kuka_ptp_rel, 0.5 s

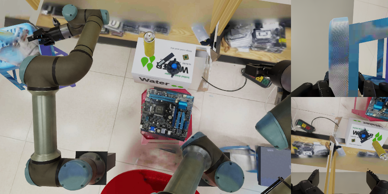R joints 44 -127 111 -97 -70 -40, 377 -367 866, 49 0 -87, 1 100 0, 87. L joints 87 -20 47 -27 -21 91, 668 654 487, -31 95 0, -1 0 -100, 51. Camera 142 -13 1524, 20 4 -98, 0 -100 -4

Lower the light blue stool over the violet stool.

L: PTP_REL {A1 -0.02, A2 2.30, A3 -0.31, A4 -2.01, A5 -0.02, A6 0.01}
L: GRIP(10.9)
